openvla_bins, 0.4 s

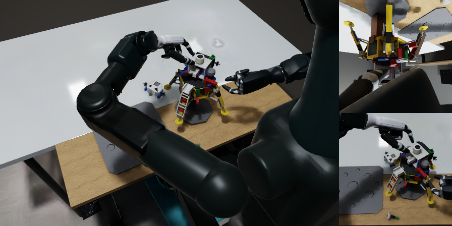R 187 -102 944, -80 1 60, -42 70 -58, 25, tips -30 59 214, -22 100 207, -28 67 143, -46 80 131, -69 89 130. L 78 -187 944, 78 34 52, -5 -80 60, 41, tips 5 62 219, 0 122 214, 16 73 153, 34 84 140, 58 94 142. Camera 901, 0 -63 -78

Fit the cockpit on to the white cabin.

128 128 128 128 128 128 85 128 128 128 128 128 128 128 128 128 128 128 128 128 128 128 122 125 125 128 128 128 126 128 128 128 128 128 128 128 128 128 128 128 128 128 128 128
